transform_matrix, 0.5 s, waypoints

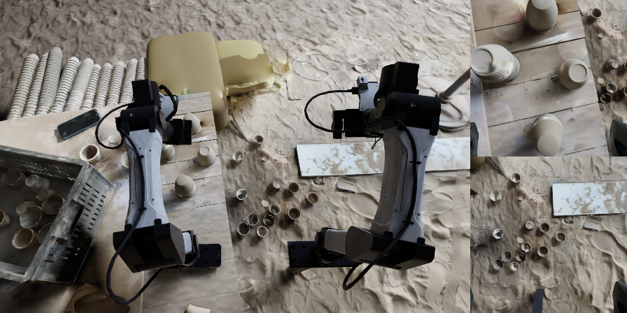R 274 -253 307, 47 0 -88, 0 -100 0, 98. L 305 241 241, 45 -3 -89, -4 -100 1, 94. Camera -115 50 892, 47 1 -88, -1 -100 -2
right matrix: 0.882 0.001 0.471 0.274 0.002 -1.000 -0.001 -0.253 0.471 0.002 -0.882 0.307; gripper: 0.098
left matrix: 0.893 -0.044 0.448 0.305 -0.037 -0.999 -0.026 0.241 0.448 0.007 -0.894 0.241; gripper: 0.094

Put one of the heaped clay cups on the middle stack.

left matrix: 0.864 -0.095 0.494 0.337 -0.083 -0.995 -0.046 0.187 0.496 -0.001 -0.868 0.089
